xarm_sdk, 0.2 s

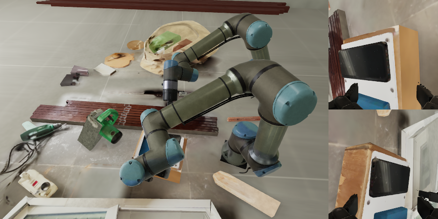R 366 393 194, -27 72 -64, -23 60 76, 87. L 339 607 178, 3 -60 -80, -4 80 -60, 88. Camera 140 1005 970, 27 -64 -72, -92 -39 0
right.set_servo_cartesian([365.8, 392.9, 193.9, 130.1, 0.3, -159.2])
right.set_gripper_position(848)
left.set_servo_cartesian([339.3, 606.8, 178.0, -143.0, 0.1, -177.4])
left.set_gripper_position(850)

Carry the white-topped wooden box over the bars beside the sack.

right.set_servo_cartesian([362.0, 396.8, 191.2, 129.8, 0.1, -159.0])
left.set_servo_cartesian([339.1, 606.8, 177.9, -143.0, 0.1, -177.4])
